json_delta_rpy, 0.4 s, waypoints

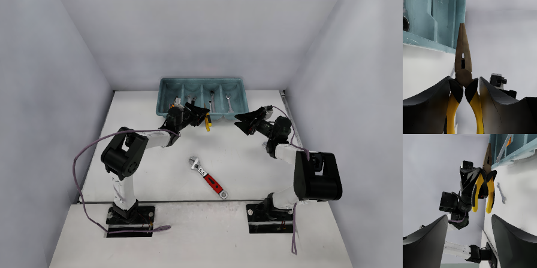R 363 -175 210, 67 75 -2, 8 -9 -99, 61. L 444 -33 160, 73 -66 -17, 6 -19 98, 40. Camera -109 9 852, 53 -2 -85, -2 -100 1

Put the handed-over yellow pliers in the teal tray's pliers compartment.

{"right": {"position": {"x": 47.7, "y": -26.8, "z": -26.1}, "rotation": {"roll": -22.7, "pitch": 2.3, "yaw": -2.9}, "grip": 0.65}, "left": {"position": {"x": 44.2, "y": 43.9, "z": 28.3}, "rotation": {"roll": 20.6, "pitch": -7.2, "yaw": -3.5}, "grip": 0.00}}
